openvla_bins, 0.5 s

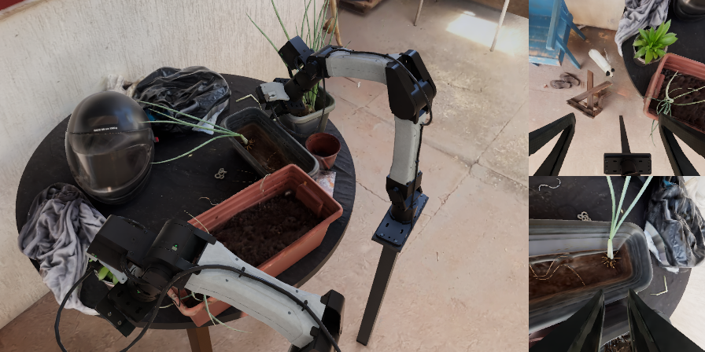R 20 -181 1436, -58 48 66, -39 -87 30, 29. L -222 207 873, -40 42 81, 53 -62 58, 98. Camera 1090, 0 -68 -73

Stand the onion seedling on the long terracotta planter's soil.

96 145 150 127 124 126 71 128 128 128 128 128 128 255
